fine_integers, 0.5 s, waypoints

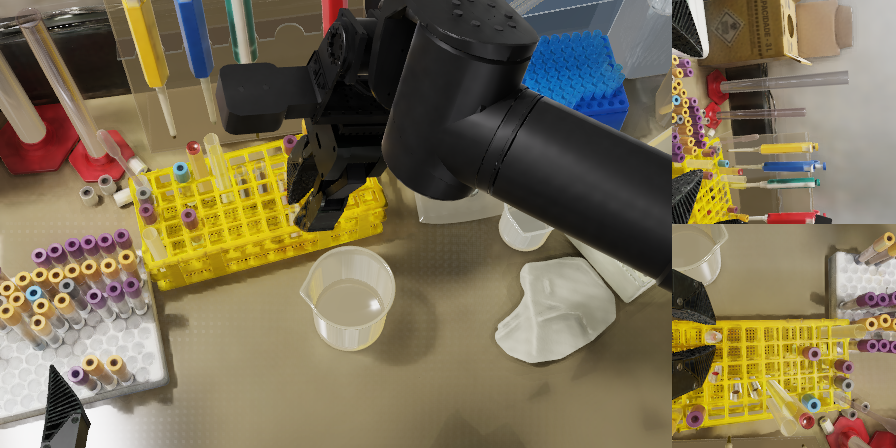R 531 -19 82, -3 34 -94, 100 9 0, 21. L 385 234 219, 97 -12 -23, -14 -99 -4, 95. Camera 165 6 833, 41 -7 -91, -16 -99 0
53076,-1892,8201,-19385,-21117,-3356,2090,38483,23449,21915,24124,-2023,19166,9460

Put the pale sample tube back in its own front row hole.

56076,-6165,10956,-19394,-21090,-3447,2143,38483,23449,21915,24124,-2023,19166,9460
